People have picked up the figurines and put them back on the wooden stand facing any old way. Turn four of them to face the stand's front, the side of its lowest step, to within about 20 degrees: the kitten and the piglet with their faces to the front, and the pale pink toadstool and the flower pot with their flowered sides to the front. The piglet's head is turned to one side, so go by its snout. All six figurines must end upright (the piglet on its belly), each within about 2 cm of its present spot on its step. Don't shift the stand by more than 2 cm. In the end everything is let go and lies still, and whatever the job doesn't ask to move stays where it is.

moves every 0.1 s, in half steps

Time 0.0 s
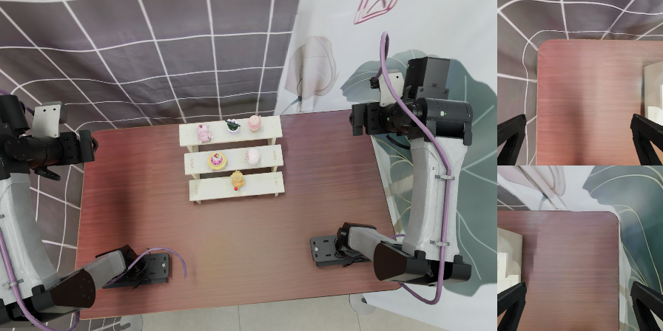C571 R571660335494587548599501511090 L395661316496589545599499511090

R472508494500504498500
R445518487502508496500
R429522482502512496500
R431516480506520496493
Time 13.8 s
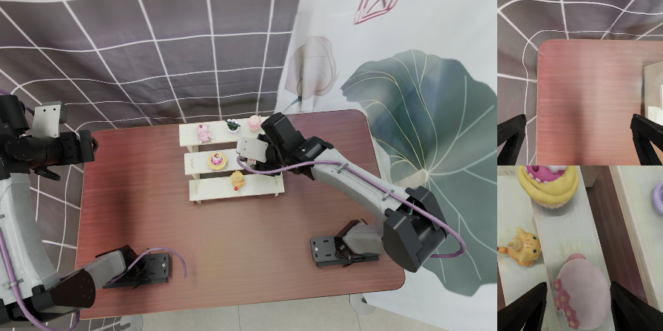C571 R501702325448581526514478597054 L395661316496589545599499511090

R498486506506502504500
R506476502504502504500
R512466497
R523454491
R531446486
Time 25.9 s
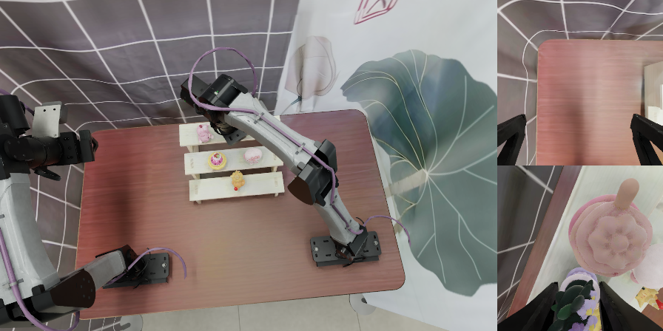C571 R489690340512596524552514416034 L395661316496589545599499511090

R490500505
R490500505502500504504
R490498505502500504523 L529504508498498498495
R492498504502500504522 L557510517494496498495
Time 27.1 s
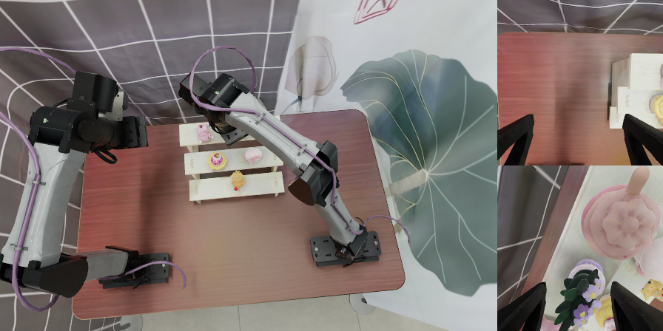C571 R487687341508596526551519416055 L424666325498593536599497512076

R504400474517496519500 L565514522490480501494
R510394471519496519500 L565514522490480501500
R541408478515498513500 L567516522490482501495
R569430484510500507500 L565520520490482503495
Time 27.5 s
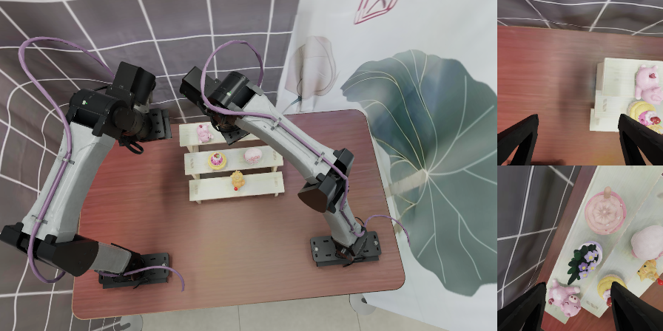C571 R488674337498594533550529419055 L439669330498595531598497517067

R590450489 L565520518490482503500
R596466496 L565522520490484503495
R592474501 L565524520490484503495
R584482499504494502500 L559524517490484505500
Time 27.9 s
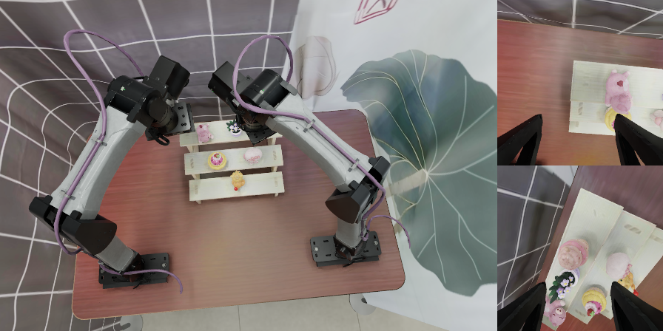C571 R502671336501594533549529417055 L450672334498596527598496521061

R556484499504492504500 L539518510492486504500
R544486497504492504500 L528518504492488504495
R538490496504492504500 L520516503492488506495
R540494496504494502500 L522518505492490506500
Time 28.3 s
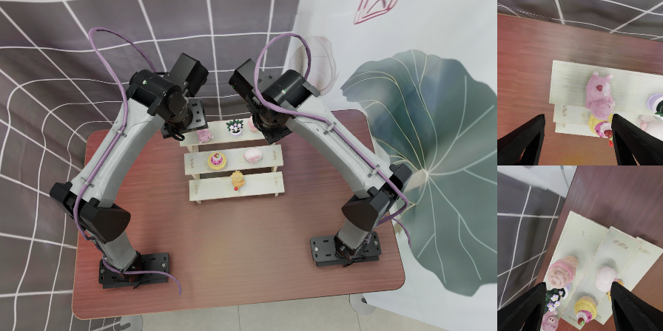C571 R511671336500594533549528418055 L458675337497597524597496525057

R536490496504494504500 L522520503492492506500
R530488496504496504500 L514520501492494506500
R524488497504494504500 L508516500494494506500
R522490495504496504500 L508512500494494506500
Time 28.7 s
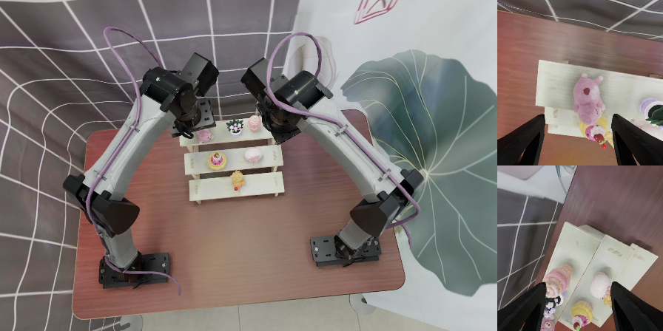C571 R516670336500594533549529418055 L462677338497597522596497527057

R522492495504496502500 L510512499494496506500
R522490495504496502500 L512514499494496506500
R522490495504496502500 L508516498494496506500
R518490495504496504500 L504512496494496506500
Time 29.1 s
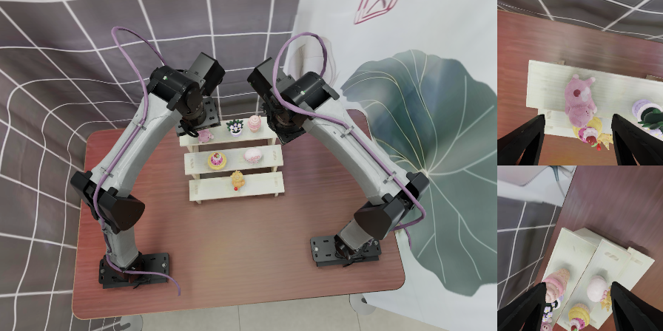C571 R519671336500594533550529418055 L464679339497598521596497528057

R512490495504496504500 L498510496496496506500
R506490496504496504500 L496506496496498506500
R504490496 L496506494496498506500
R504490496 L496508494496498506500
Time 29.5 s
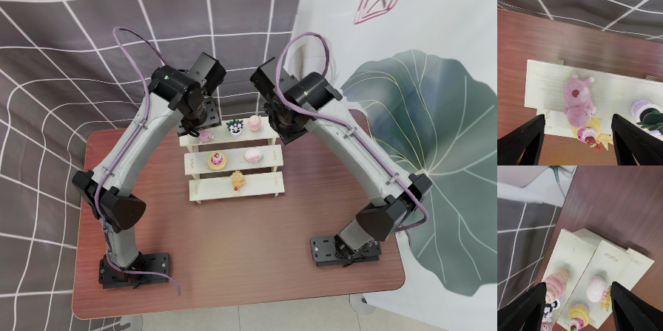C571 R519670336499594533550530418055 L464679339496598521596497528057

R506490496 L496508494496498506500
R506492496 L496506496496498504500
R504494498 L496504498
L496502500
